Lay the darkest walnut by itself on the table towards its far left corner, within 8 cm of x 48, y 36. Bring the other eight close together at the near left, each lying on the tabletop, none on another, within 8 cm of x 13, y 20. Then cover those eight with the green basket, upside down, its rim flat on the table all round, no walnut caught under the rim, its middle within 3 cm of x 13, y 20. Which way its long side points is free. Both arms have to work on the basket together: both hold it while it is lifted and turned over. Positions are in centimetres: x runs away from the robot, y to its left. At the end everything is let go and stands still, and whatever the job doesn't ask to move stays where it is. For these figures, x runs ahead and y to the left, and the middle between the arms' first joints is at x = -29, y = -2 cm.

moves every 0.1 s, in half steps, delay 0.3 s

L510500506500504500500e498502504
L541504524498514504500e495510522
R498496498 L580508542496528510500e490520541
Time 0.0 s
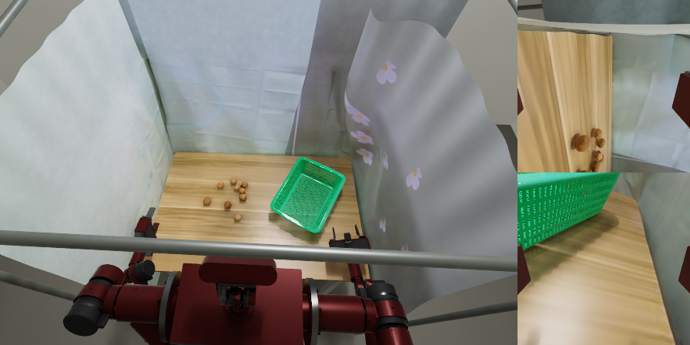C559 R598826368504537593597475505091e610807222 L385822380503536593503407535092e422810244

L617506555495542516500e485526561
L643500559495552522500e482530579
L659494555497560528500e478530593
L670488546500568536500e475528607
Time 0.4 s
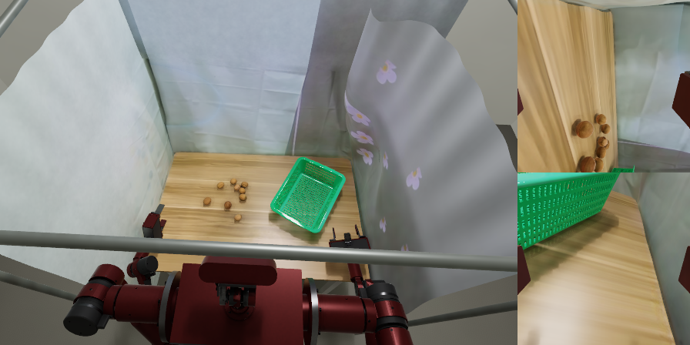C559 R599826368505537593597475505091e610807222 L398823385515538591512407536092e421813250

L662486528502572544500e476522617
L647486513504574552500e476514625
L624490500507574560500e476506627
L594492492509572564500e478496627
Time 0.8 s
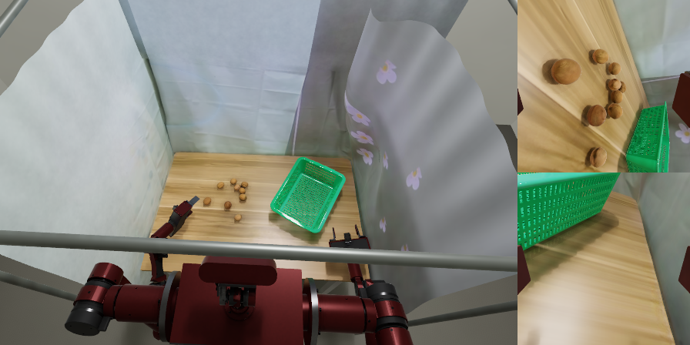C559 R598826368504537593597474505091e610807222 L432822395545547576549416523092e417818269

L562492489511566564500e478488621
L533494488511560566500e479480615
L510492492511550562500e483476603
L492490496509540554500e484474587
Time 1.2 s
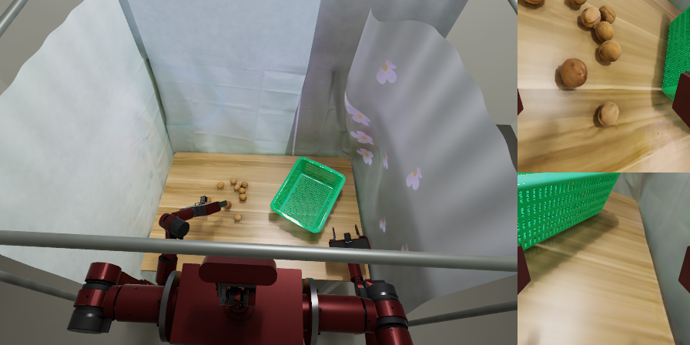C559 R598826368504537593597474505091e610807222 L457821393554567550583447482092e412819294

L484490501508532546500e487476573
L480490503506524536500e491480555
L486494503503512522500e496486532
L494496504502504508500e499494514
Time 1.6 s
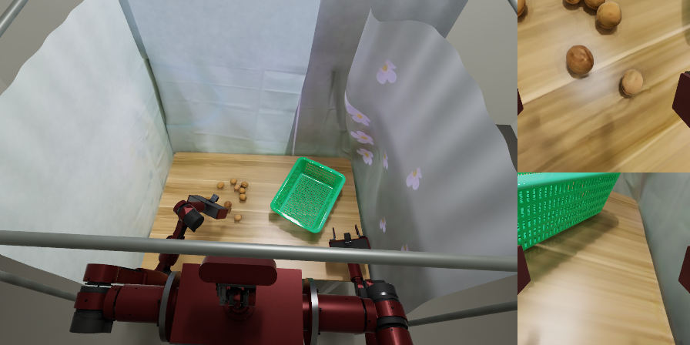C559 R598826368504537593597474505091e610807222 L459820391537584539585486449092e408815314

L498498504
hold
hold
hold
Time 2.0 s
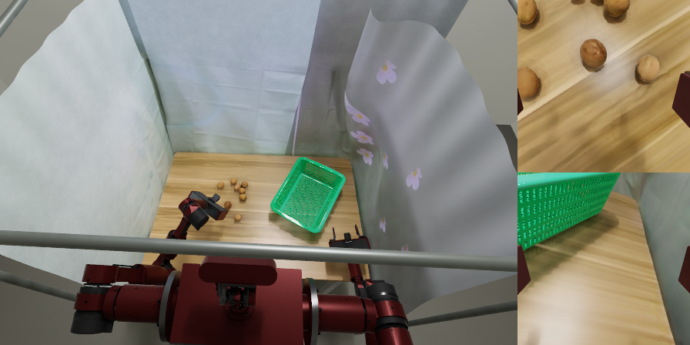C559 R598826368504537593597474505091e610807222 L457819391529588538581498442092e407813320

L500500500500500502460
L500500500500500500460
L498500502500500500482
L500500500500500500494
hold
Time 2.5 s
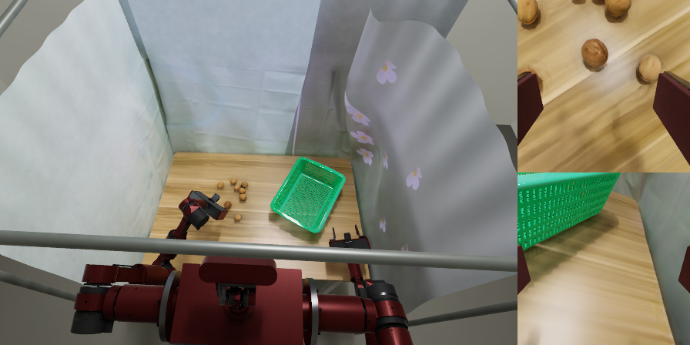C559 R598826368504537593597474505091e610807222 L457819391529588538581499442062e407813320

hold
hold
hold
hold
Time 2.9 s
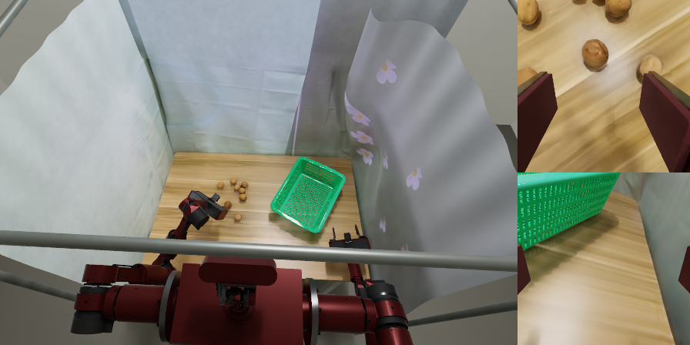C559 R598826368504537593597474505091e610807222 L457819391529588538581499442050e407813320

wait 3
L504510508e500500500
L517540527e496502496
L530576547e494504492
L531602553e491506488
L524612549500498502500e491506486
L516604537e491506488
L509568520e494504492
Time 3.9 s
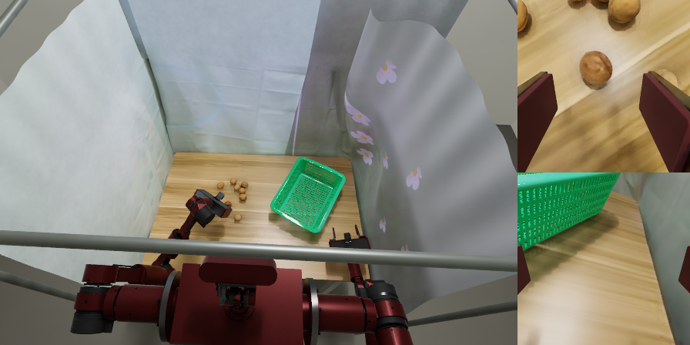C559 R598826368504537593597474505091e610807222 L461830399529588539581499442050e406813319

L502526506e498502496
L500504502
hold
hold
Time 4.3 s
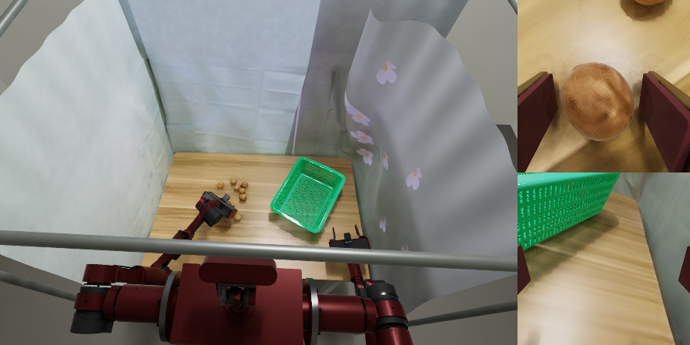C559 R598826368504537593597474505091e610807222 L465848405528588539581500442050e405815317

hold
L500502500500500498468
L500502500500500498468
L500502500498500500482
L500500500500500500482
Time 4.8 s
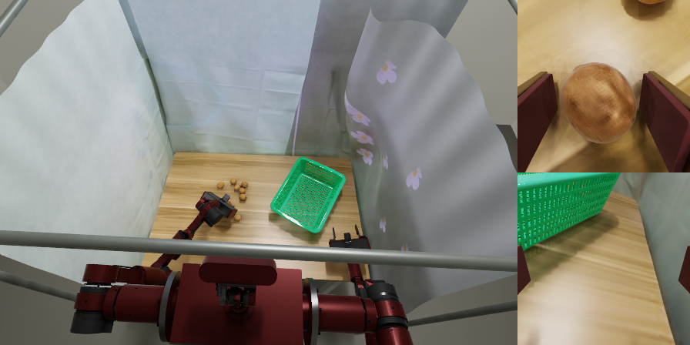C559 R598826368504537593597474505091e610807222 L465848405528588539582500442043e404814317

L500500500500500500482
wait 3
L464482546502490504490e497486530
L385436640502468510490e492452594
L331386696505452512490e489418639
L367392646504460506490e491426611
L441442565502482502490e496462550
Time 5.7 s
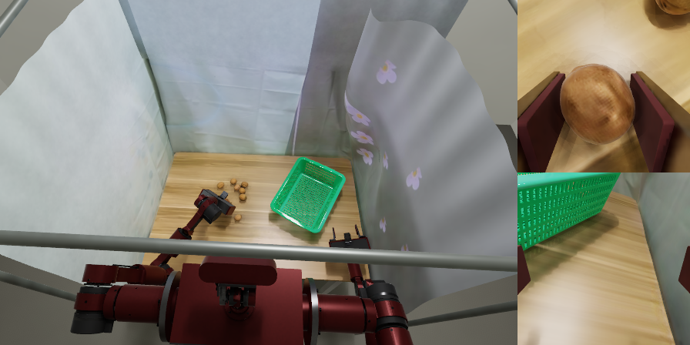C559 R598826368504537593597474505091e610807222 L458846413524588540585501447036e404812322

L491488512
hold
hold
hold
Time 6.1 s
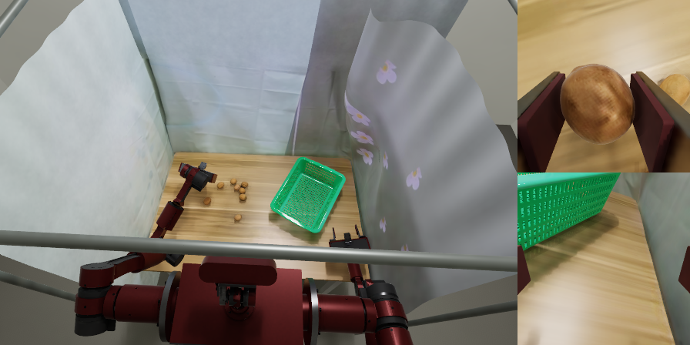C559 R598826368504537593597474505091e610807222 L435829438510588546594506468036e402801340

L496502508e500498502
L485510527500494500490e496492510
L470520549502490500490e493484520
L455528568502486500490e491476528
L442534577500484498490e490468537
L436534581500482496490e488462541
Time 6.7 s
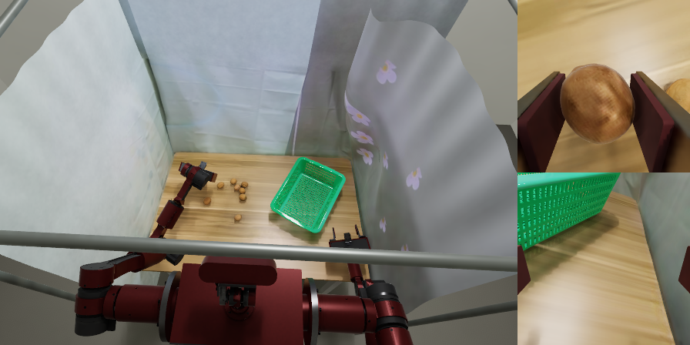C559 R598826368504537593597474505091e610807222 L434832441509589546595506470036e402799342

L433538575500482496490e488460539
L433536567502482496490e488460537
L439534555502484494490e490464533
L450530542500486494490e491466528
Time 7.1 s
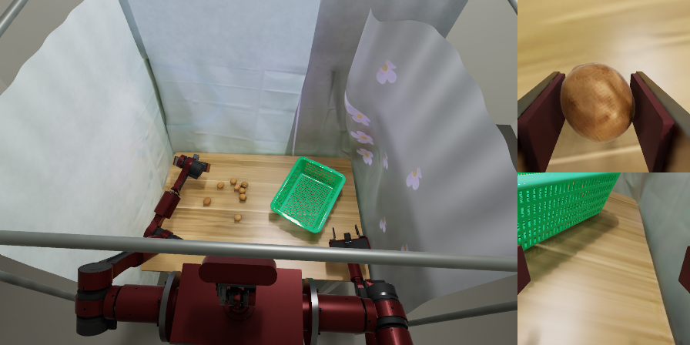C559 R598826368504537593597474505091e610807222 L422840457504588546598505481036e400793349

L463520532500488496490e493472522
L479510517500494498490e497484512
L492500508e498496504
hold
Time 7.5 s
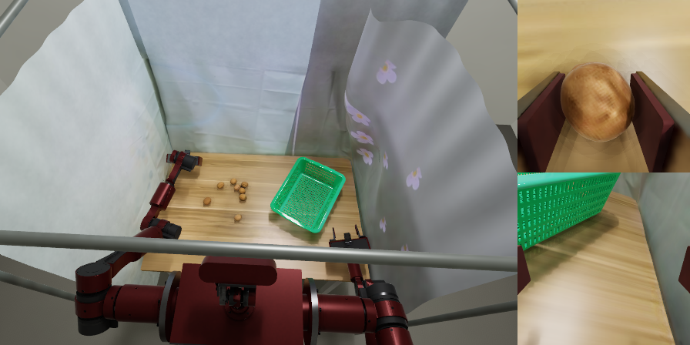C559 R598826368504537593597474505091e610807222 L410848468503588547600501493036e398786355

hold
hold
hold
L500500500500500500514
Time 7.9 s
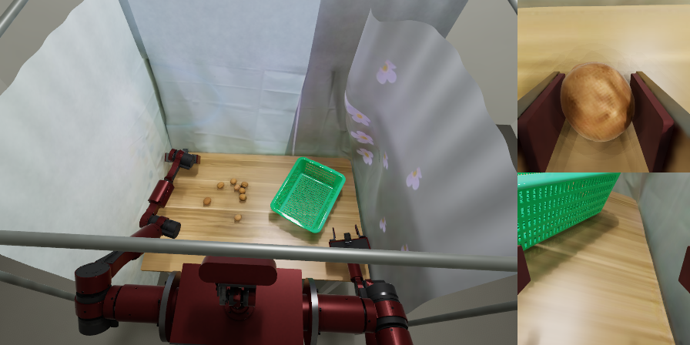C559 R598826368504537593597474505091e610807222 L408848470502588547600500495036e398784357

L500500500500500500514
L500500500500500500505
hold
hold
hold
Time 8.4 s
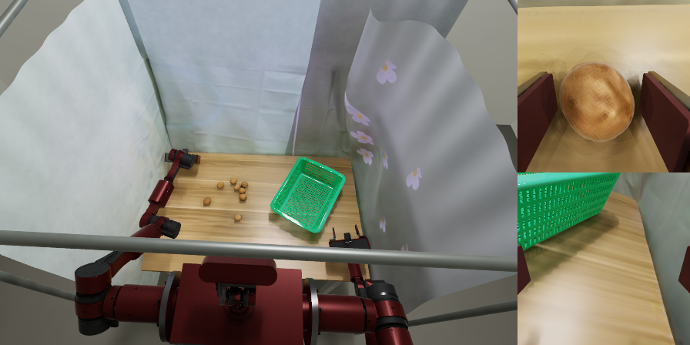C559 R598826368504537593597474505091e610807222 L408848470502588547600500495050e398784357

L500478500e500500500
L500426502e500492506
L500390502e503484512
L500406500e503484512
L502462500e502494504
L500492500
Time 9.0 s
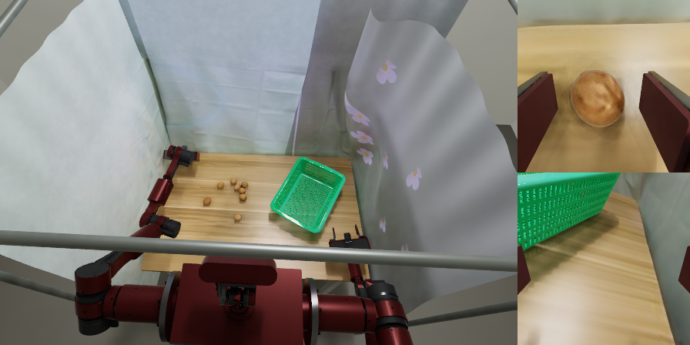C559 R598826368504537593597474505091e610807222 L408838470502588547600500495050e398783357

hold
hold
hold
L504502496e502504498
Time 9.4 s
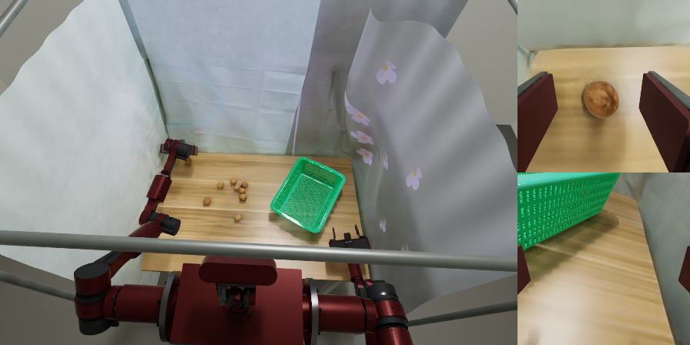C559 R598826368504537593597474505091e610807222 L408829470502588548600500495050e398781358

L513504483500506502500e503516488
L526510467498514502500e507530476
L538516448498518502500e510544465
L547516430498520502500e514556451
L552518415498524504500e515560443
L555516403498526502500e517564433
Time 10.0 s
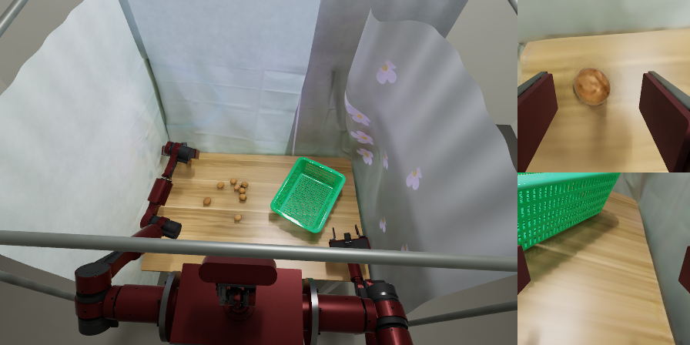C559 R598826368504537593597474505091e610807222 L411830465504588547599501489050e399786355

L553514391498528500500e519564427
L550512381498528500500e518562419
L544508380498526498500e516556419
L538504378500526496500e516550417
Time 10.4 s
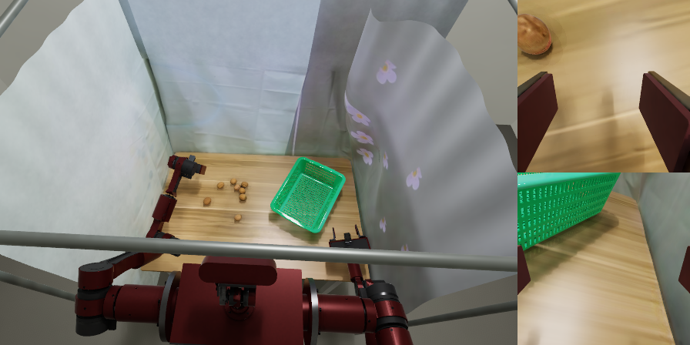C559 R598826368504537593597474505091e610807222 L423833446511589545595503470050e402798342

L531500384500522496500e516544421
L521498399500518496500e515532431
L516496415500516496500e511524443
L509498438500512496500e508516460
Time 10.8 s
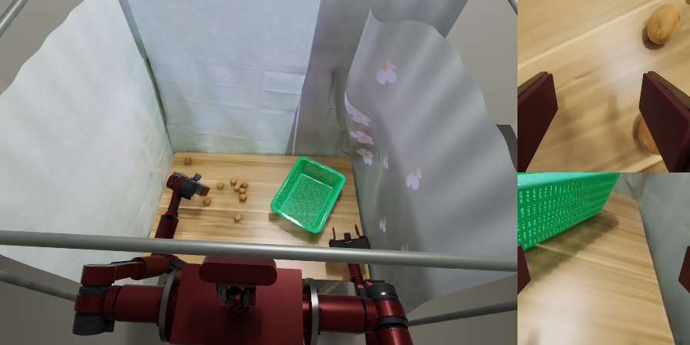C559 R598826368504537593597474505091e610807222 L431833421521588542587502452050e405809326

L504498462500506498500e505510476
L503500484e502502492
L502500498
hold
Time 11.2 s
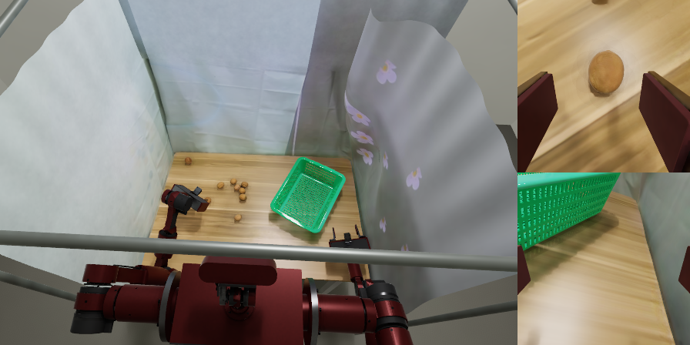C559 R598826368504537593597474505091e610807222 L434832405528588539582500443050e408814315

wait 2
L506518510e500500498
L519562531e498504492
L526598541e495504488
L519584527e498504490
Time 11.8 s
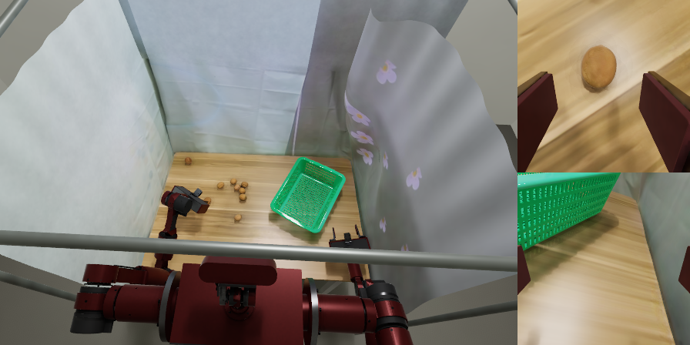C559 R598826368504537593597474505091e610807222 L435833404528588539581500442050e408815313

L508534508e500502496
L502508500
hold
hold
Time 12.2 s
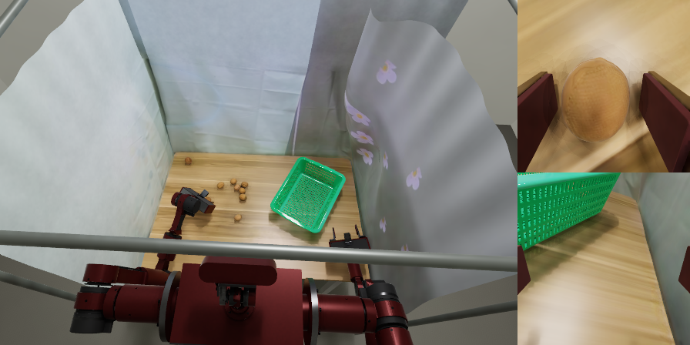C559 R598826368504537593597474505091e610807222 L439848410528588539582500442050e407816311

hold
L500500502500500500468
L500500500500500500468
L500500500500500500484
L500500500500500500484
